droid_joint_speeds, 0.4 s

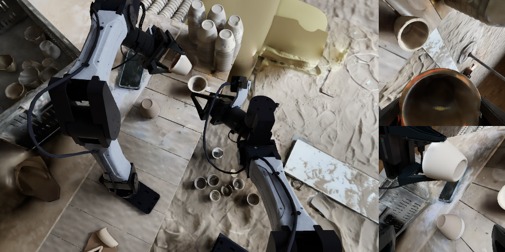R joints 33 96 54 23 -42 34, 323 133 184, 23 94 -24, 63 -33 -70, 86. L joints 27 106 96 -75 45 -34, 376 269 183, 38 -60 -71, 71 -30 63, 68. Camera 48 13 785, 28 17 -94, 53 -85 0

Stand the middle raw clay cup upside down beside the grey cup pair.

[0.06, 1.05, 0.66, 1.40, -0.06, 1.44, 0.13, 0.29, -0.15, -0.38, 0.16, 0.57, -0.68, 0.35]
